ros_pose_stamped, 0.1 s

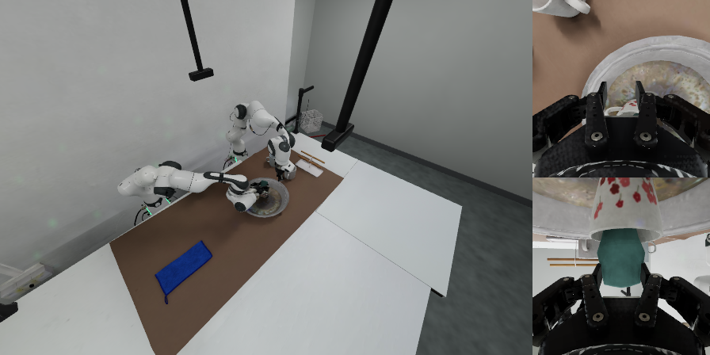R 551 211 132, -30 88 -37, -95 -33 0, 54. L 604 314 160, -16 11 -98, 82 -54 -19, 40. Camera 1180 -403 1127, -48 49 -72, 71 70 0
right_pose: {position: {x: 0.5514, y: 0.2112, z: 0.1324}, orientation: {x: -0.674, y: 0.481, z: 0.458, w: 0.324}}
right_gripper: {position: 0.0540}
left_pose: {position: {x: 0.6041, y: 0.3138, z: 0.1604}, orientation: {x: -0.877, y: -0.471, z: 0.046, w: 0.085}}
left_gripper: {position: 0.0401}

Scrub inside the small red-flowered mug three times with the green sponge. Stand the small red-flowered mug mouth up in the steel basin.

right_pose: {position: {x: 0.5462, y: 0.2084, z: 0.1618}, orientation: {x: -0.673, y: 0.486, z: 0.462, w: 0.313}}
right_gripper: {position: 0.0145}
left_pose: {position: {x: 0.6043, y: 0.3137, z: 0.1602}, orientation: {x: -0.877, y: -0.471, z: 0.046, w: 0.084}}
left_gripper: {position: 0.0405}
